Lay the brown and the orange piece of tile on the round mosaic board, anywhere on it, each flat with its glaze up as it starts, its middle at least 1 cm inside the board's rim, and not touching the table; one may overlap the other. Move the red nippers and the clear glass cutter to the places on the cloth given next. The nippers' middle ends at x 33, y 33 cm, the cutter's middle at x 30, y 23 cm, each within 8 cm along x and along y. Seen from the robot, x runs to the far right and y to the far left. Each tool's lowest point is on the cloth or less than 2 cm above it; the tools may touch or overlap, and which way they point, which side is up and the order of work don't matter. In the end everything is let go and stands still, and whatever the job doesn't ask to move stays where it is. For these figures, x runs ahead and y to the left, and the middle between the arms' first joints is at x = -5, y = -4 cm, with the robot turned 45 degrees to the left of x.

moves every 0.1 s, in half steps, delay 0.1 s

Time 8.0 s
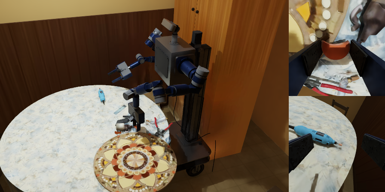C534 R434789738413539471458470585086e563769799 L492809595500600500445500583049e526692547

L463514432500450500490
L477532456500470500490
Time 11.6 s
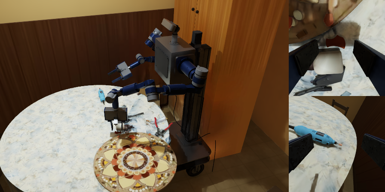C534 R434789738413539471458470585086e563769799 L459812596500600500400500506062e515703566

L501536503
L502530501
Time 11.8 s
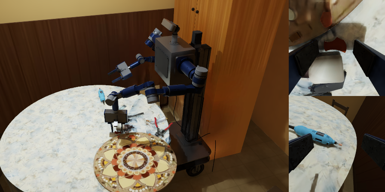C534 R434789738413539471458470585086e563769799 L459817596501600500400501506062e515706567

L500520500
L500512500
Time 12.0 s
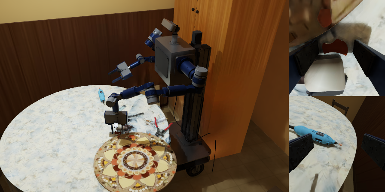C534 R434789738413539471458470585086e563769799 L459819596501600500400501506062e515708568

L499504502500500500460
L499502502500500500460
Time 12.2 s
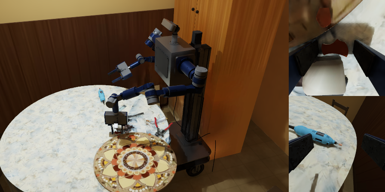C534 R434789738413539471458470585086e563769799 L459820596500600500400500506054e515709568

L500500500500500500460
L500500500500500500460
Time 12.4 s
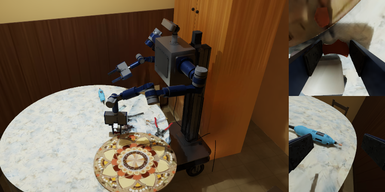C534 R434789738413539471458470585086e563769799 L459820596500600500400500506046e515709568

L500500500500500500460
L502474501
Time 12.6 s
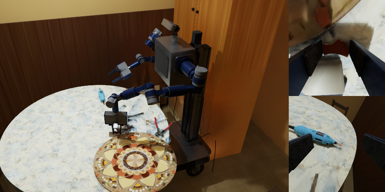C534 R434789738413539471458470585086e563769799 L459820596500600500400500506046e515709568

L501450498
L505442493
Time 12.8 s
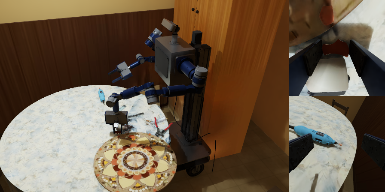C534 R434789738413539471458470585086e563769799 L460818597501600500400501507046e515707567

L507444486
L504466489
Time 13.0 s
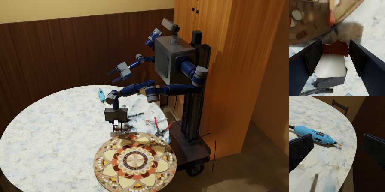C534 R434789738413539471458470585086e563769799 L460812596501600500400501506046e516702566

L499490496
hold
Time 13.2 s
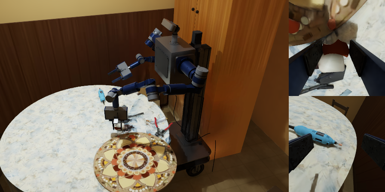C534 R434789738413539471458470585086e563769799 L460808595500600500400500506046e516699564

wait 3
L526498488
L549498475
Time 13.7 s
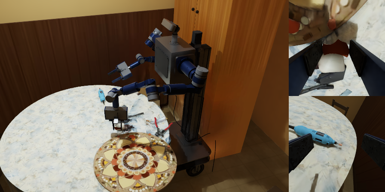C534 R434789738413539471458470585086e563769799 L462809595501600500400501506046e517699563

L575496463
L594494457
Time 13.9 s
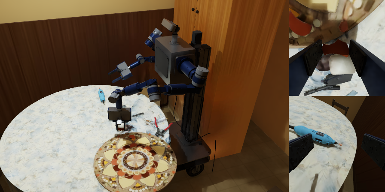C534 R434789738413539471458470585086e563769799 L469809592501600500400501506046e519696557

L603492460499504502490
L606492465499508502490
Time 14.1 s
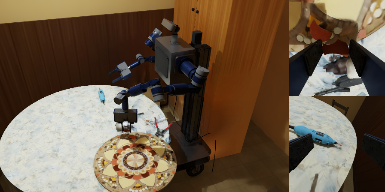C534 R434789738413539471458470585086e563769799 L479808588501600500400501507046e524691550

L606492470500508500490
L606494472500508500490
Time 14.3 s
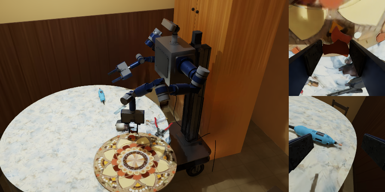C534 R434789738413539471458470585086e563769799 L491808584501600500401501510046e529686543

L572518481
L540542489
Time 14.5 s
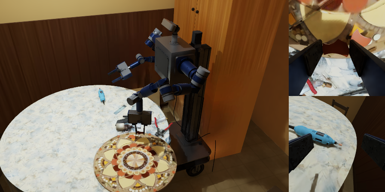C534 R434789738413539471458470585086e563769799 L501808582501600500401501512046e534684539

L520546497
L506540500
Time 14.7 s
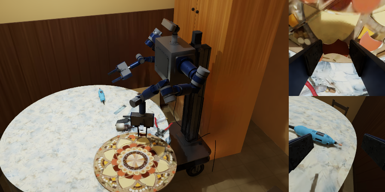C534 R434789738413539471458470585086e563769799 L504812581500600500401501513046e534686538

L500524500
L500512500
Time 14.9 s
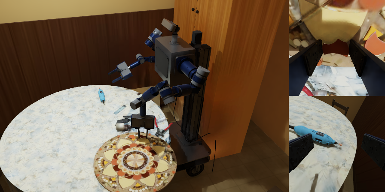C534 R434789738413539471458470585086e563769799 L505816581501600500401501513046e533688538

L500504500500502500517
L500502500500502500517
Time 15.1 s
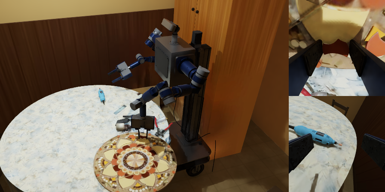C534 R434789738413539471458470585086e563769799 L505817581501600500401501513049e533689539

L500500500500500500511
hold
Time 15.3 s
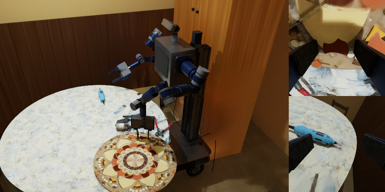C534 R434789738413539471458470585086e563769799 L505817581501600500401501513064e533689539

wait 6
L500476500
L500450500
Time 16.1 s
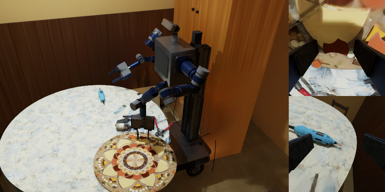C534 R434789738413539471458470585086e563769799 L505816581501600500401501513063e533688538

L515436505504502501509
L535432510506502500509
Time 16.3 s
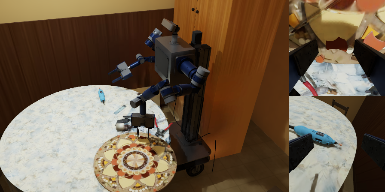C534 R434789738413539471458470585086e563769799 L506811581501600500401501514066e535685537

L567460522513502498500
L591488530518504498500
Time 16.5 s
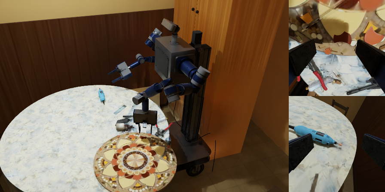C534 R434789738413539471458470585086e563769799 L511804583501600504401500515072e540681534

L597500530520504497500
L593500531520504498500
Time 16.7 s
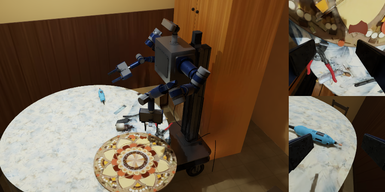C534 R434789738413539471458470585086e563769799 L522804586503599511401501516072e546682528

L572500524515504499500
L551500518511502498500
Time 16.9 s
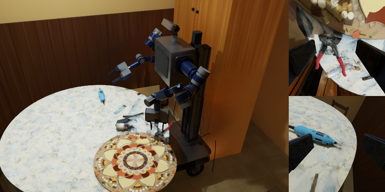C534 R434789738413539471458470585086e563769799 L531804589504598517402501518072e552684524

L524500509
L506500502
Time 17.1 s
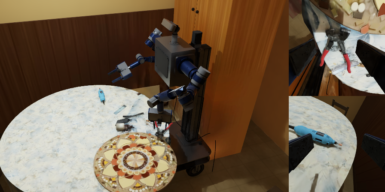C534 R434789738413539471458470585086e563769799 L535804590504598521402501518072e555686521

hold
hold
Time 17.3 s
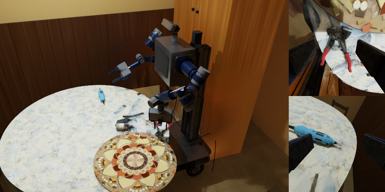C534 R434789738413539471458470585086e563769799 L536803591504598521402501518072e555686521

hold
L499522508499502502500
L498544516499506502500
L500550517500506500500
